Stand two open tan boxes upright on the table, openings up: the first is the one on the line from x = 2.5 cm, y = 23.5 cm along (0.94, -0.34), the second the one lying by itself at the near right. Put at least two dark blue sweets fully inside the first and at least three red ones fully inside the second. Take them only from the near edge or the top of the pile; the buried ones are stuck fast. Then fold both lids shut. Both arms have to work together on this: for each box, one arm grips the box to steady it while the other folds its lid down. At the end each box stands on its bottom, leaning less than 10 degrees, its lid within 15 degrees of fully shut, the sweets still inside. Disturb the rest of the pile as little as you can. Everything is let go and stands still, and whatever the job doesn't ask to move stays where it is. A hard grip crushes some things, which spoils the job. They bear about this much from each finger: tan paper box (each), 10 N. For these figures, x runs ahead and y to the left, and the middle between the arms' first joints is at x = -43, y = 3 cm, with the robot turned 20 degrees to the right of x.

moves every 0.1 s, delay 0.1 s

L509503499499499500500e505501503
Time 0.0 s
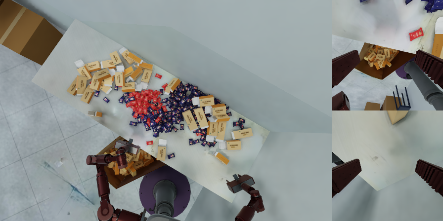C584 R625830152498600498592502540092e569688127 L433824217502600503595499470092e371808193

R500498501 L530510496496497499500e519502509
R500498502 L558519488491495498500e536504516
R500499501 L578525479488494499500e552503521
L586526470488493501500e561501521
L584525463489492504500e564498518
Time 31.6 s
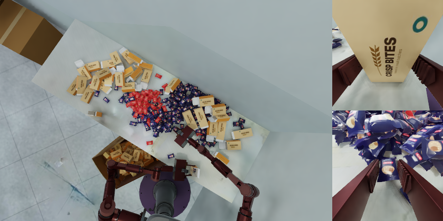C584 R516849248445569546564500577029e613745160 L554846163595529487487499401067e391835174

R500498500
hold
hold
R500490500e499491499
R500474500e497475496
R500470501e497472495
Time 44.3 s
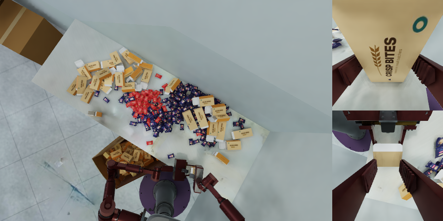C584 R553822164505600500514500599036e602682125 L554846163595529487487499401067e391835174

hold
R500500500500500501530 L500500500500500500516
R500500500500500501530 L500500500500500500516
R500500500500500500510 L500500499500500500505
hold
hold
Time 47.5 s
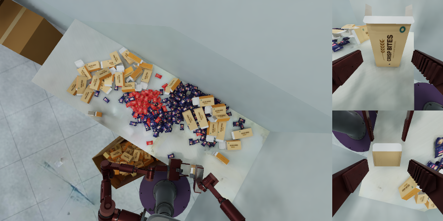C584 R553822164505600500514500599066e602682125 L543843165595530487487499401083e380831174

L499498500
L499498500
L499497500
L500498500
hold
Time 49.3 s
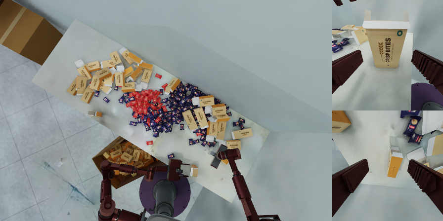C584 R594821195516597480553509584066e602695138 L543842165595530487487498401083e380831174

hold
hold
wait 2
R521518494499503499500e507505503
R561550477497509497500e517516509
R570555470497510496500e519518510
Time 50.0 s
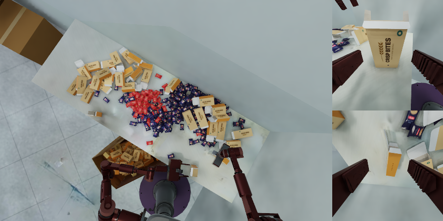C584 R609834189517595475560510580066e604698140 L543842165595530487487498401083e380831174

R537528482498505498500e510510505
R507506496
hold
hold
hold
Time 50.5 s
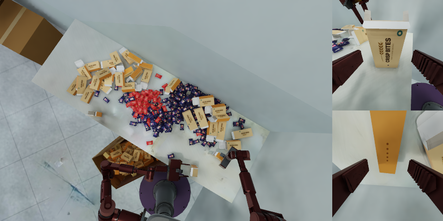C584 R615838186517595474562511578065e607702142 L543842165595530487487498401083e380831174

R499504499500500500495
R498509498500500500495
R498511498500500500495
R498511498500500500495
R499511499500500500495
R500511499500500500495
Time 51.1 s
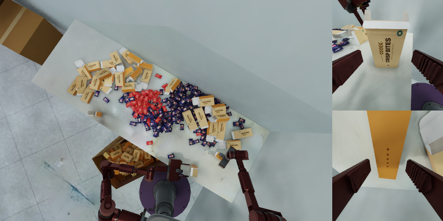C584 R614843186517595474561511578058e607704144 L543842165595530487487498401083e380831174

R500511499500500500495
R499511499500501500495
R499507499500501500495
R500505499500500500495
R500505500500500500495
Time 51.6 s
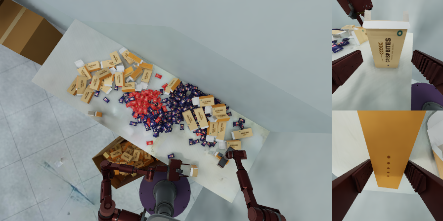C584 R613848186516595474562511578049e607706145 L543842165595530487487498401083e380831174

R500503500500500500495
R500501500500500500495
R500500500500500500495
R500500500500500500495
R500500500500500500495
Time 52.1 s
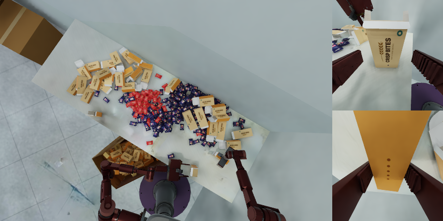C584 R613848185516595474562511578042e607707146 L543842165595530487487498401083e380831174

R500500500500500500495
hold
hold
hold
R500500500500500500508
hold
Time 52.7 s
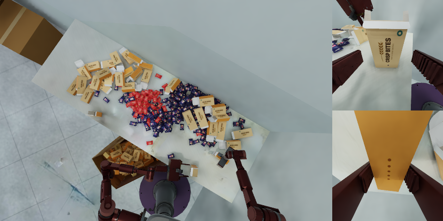C584 R613848185516595474562511578040e607706145 L543842165595530487487498401083e380831174

R500495500
R500489500
R500487501
R500487500
R500487500
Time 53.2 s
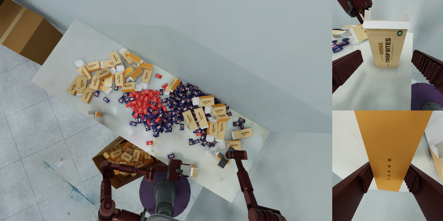C584 R614843186517595474562510578040e607704144 L543842165595530487487498401083e380831174

R500487500
R500492500
R500498500
hold
hold
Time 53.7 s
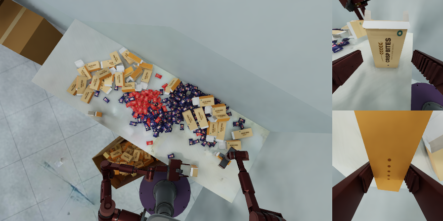C584 R614840186517595474562510578040e607702142 L543842165595530487487498401083e379832173

L498500504e498500499
L495499515501497501500e496501496
L489498529502494503500e493503492
L482499541502493504500e490505487
L474500549501491505500e487506483
L464501555501490507500e485506479
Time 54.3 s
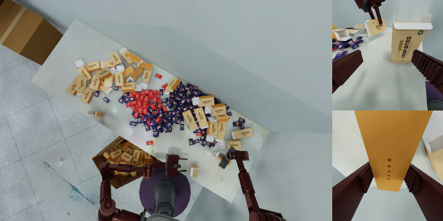C584 R614840186517595474562510578040e607702142 L535840181594535498497501400083e375833168

L454503556501491508500e484507476
L445505554499491508500e482506473
L436507549498491509500e481505471
L430508542498493509500e482505470
L427508534498494508500e482504470
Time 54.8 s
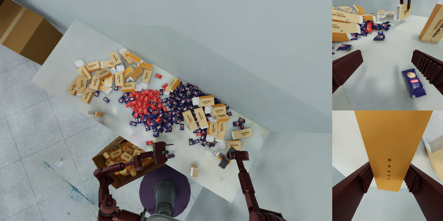C584 R614840186517595474562510578040e607702142 L501843211585551513513502401083e366836154

L427507525497495508500e483502470
L429506516497497507500e485501472
L434504509498499505500e486501473
L442503504498499504500e488500476
L452502500498499503500e491499481
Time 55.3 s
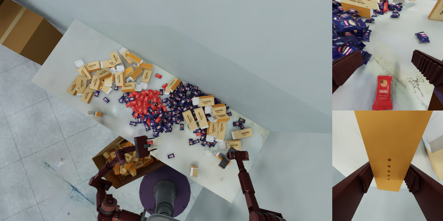C584 R614840186517595474562510578040e607702142 L470845218579559514517501401083e359837142

L465502498498500502500e494499486
L480501498e497500492
L493500499e499500497
hold
hold
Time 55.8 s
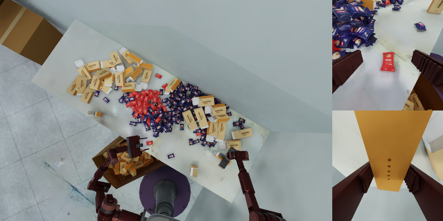C584 R614840186517595474562510578040e607702142 L460846218578561513517499401083e357836137

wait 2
L501505500500501501495
L501510500500502501495
L501512500500502500491
L502512499500502500491
L502512499500502500491
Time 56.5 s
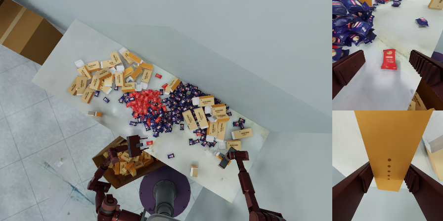C584 R614840186517595474562510578040e607702142 L460850218578562511514500401072e357837136

L502512499500502500491
L502512500500501500491
L503512500500501500491
L503510500500500500491
L502507500500500500491
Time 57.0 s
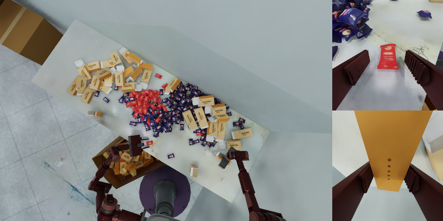C584 R614840186517595474562510578040e607702142 L461856218578562510512500401056e358838135

L500504500500500500491
L500501500500500499491
L500500500500500500491
L500500500499500500491
L500500500499500500491
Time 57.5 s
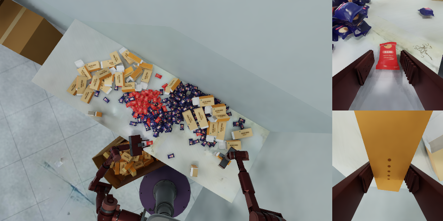C584 R614840186517595474562510578040e607702142 L461857218578561509512500401038e359838135

L500500500500500500491
L500500500500500500491
L500500500500500500491
L500500500500500500491
L500500500500500500491
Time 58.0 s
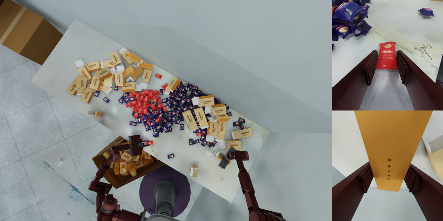C584 R614840186517595474562510578040e607702142 L461857218578561509512500401029e359838135

L500500500500500500495
L500500500500500500495
L500494500500500500495
L500489500500500500506
L500488501
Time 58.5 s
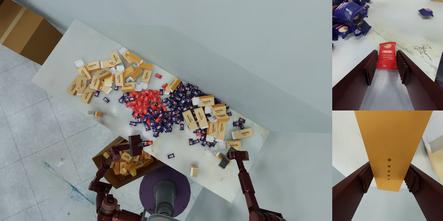C584 R614840186517595474562510578040e607702142 L461855217578562509512499401029e358838136

L500487501
L500486500
L500486500
L500487500
L500487500
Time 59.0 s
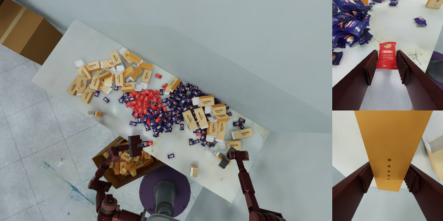C584 R614840186517595474562510578040e607702142 L462848217578562509512499401029e358837139

L500487501
L500486501
L500492500
L500498500
hold
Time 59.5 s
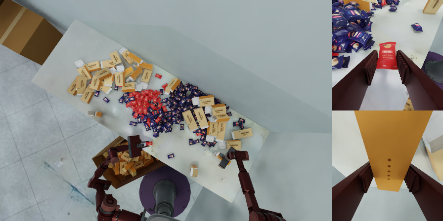C584 R614841186517595474562510578040e605701142 L462844217578562509512499401029e357836141

hold
R500499502501500499500e498498499
R499497506504500498500e495495497
R498495512508499496500e490490494
R497491518512499494500e485485491
R494487523515499494500e481482488
R491483527518498494500e477479485
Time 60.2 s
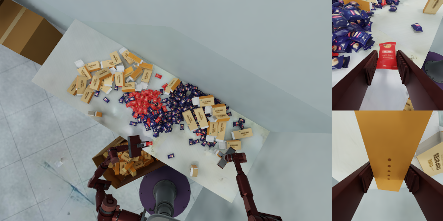C584 R612837193524597491561492579040e600696138 L462844217578562509512499401029e357836141

R488479529520497494500e474477482
R483475530522496495500e471477479
R477472529523496497500e468477476
R471469526523495499500e466478473
R467468522523494501500e466480471
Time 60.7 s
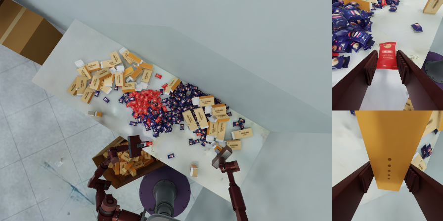C584 R599823209529589536555454570040e583684125 L462844217578562509512499401029e357836141

R463468516521492503500e466482470
R459470509519492505500e466485469
R458473503517492506500e467488470
R459476497514491507500e469491471
R461480492512493508500e472493472
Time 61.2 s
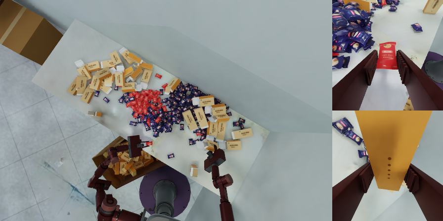C584 R578809212512575565553440560040e567677111 L462844217578562509512499401029e357836141

R464484489509493507500e472496475
R469488487506493506500e476498478
R475492487505494506500e482499482
R482495490503496504500e487500488
R491497494501498503500e493500492
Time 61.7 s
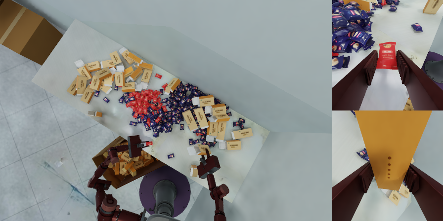C584 R565804206498569572554440559040e558675102 L462844217578562509512499401029e357836141

R496498498e497500497
hold
hold
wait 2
R497500503501499500500e497502502
R488501513501496503500e501504511
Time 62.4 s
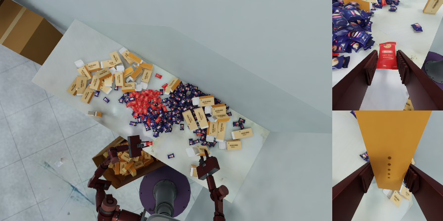C584 R563803206496569573553440560040e558676103 L462844217578562509512499401029e357836141

R475502525501493507500e509506523
R463505534502489510500e516510535
R454507539502486514500e521516544
R448510540501484517500e524523551
R445514538499483518500e526530555
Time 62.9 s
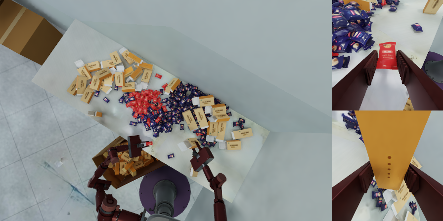C584 R540806226462561570551451571040e566686123 L462844217578562509512499401029e357836141

R446519532498482519500e528539557
R450524525497481519500e528547557
R456530516495481519500e528555554
R464535506493481519500e526561549
R474539497492482517500e524565543
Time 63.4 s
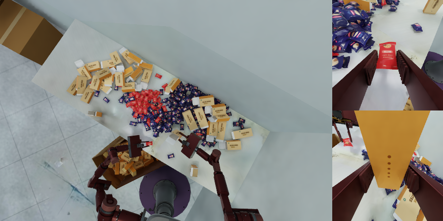C584 R516819236422544544536474590040e579711148 L462844217578562509512499401029e357836141

R482543489491483515500e522566535
R489544482490484513500e519565528
R495544478490486510500e515561520
R499540476491488507500e512554514
R502534477492490505500e509545509
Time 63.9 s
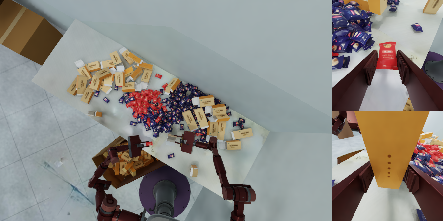C584 R511838227407533517516494599040e587738160 L462844217578562509512499401029e357836141

R503526482494493504500e507535505
R502516489497496503500e504521503
R501507496e501509501
hold
hold
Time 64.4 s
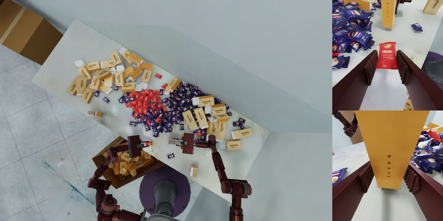C584 R512846221405529509509500600040e589750163 L462844217578562509512499401029e357836141

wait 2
R500501500
R500503500499500499500
R500504500
R501504500
R501504500
R501503500500500499500e507500500
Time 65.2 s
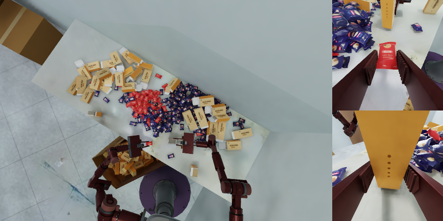C584 R512847222405530509509501600040e590751163 L462844217578562509512499401029e357836141

R500502500e508499500
R500502500
R500503500
R501503500
R501502500
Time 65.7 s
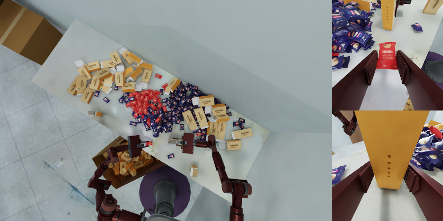C584 R512848221405531508509501600040e591751163 L462844217578562509512499401029e357836141

R500502500
R500503500
R500503500e508502500
R501503500e509502500
R501503500
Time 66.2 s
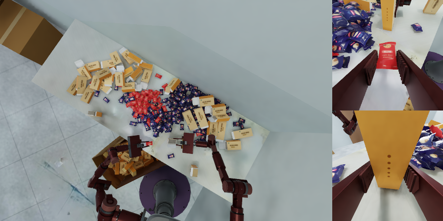C584 R512849222405530508509501600040e593753163 L462844217578562509512499401029e358836141

R501502500
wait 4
L501499501499500500500e501500502
L505496502496499499500e505501509
L512490504493498498500e511502518
L517486506489498499500e516502529
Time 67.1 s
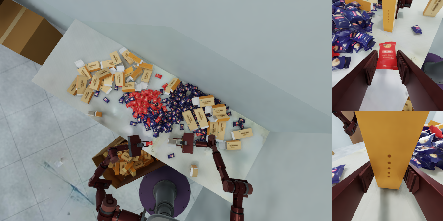C584 R512849222405530508509501600040e594753163 L463842218579561507514493401029e360836146

L521480507486499499500e521500538
L524474508485499499500e525497544
L526469508484498500500e527493548
L527464507482499502500e530487552
L526459506482499504500e532481556
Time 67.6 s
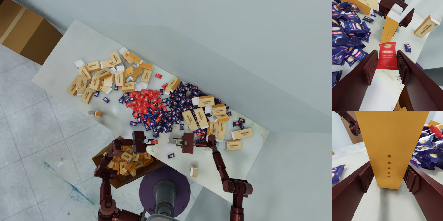C584 R512849222405530508509501600040e594753163 L476829222578561490518463409029e372832168

L523455504484499505500e532475555
L520453502485499507500e532470552
L517452501486499509500e532464551
L514452499488499510500e530460546
L510454498490498511500e527459540
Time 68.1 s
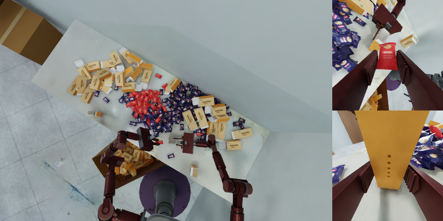C584 R512849222405530508509501600040e594753163 L485803222568568472530440426029e389816195

L507458498492498511500e524460534
L504462497494498510500e520463527
L502469497495498509500e516468520
L501477497497498506500e512476514
L501486498499499503500e506486507
